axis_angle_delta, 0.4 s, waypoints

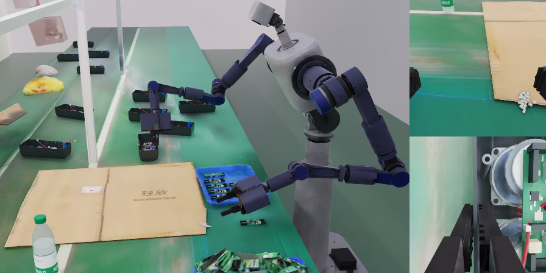R 578 -378 56, -2 34 -94, 100 4 -1, 4. L 365 434 129, 92 1 -38, 2 -100 2, 82. Camera 568 1775 870, -10 -93 -34, -99 11 0

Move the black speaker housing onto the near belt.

right position: 0.0 0.0 0.0; gripper: 2.2
left position: 0.0 0.0 0.0; rotation: -0.23 -0.95 0.21 0.1
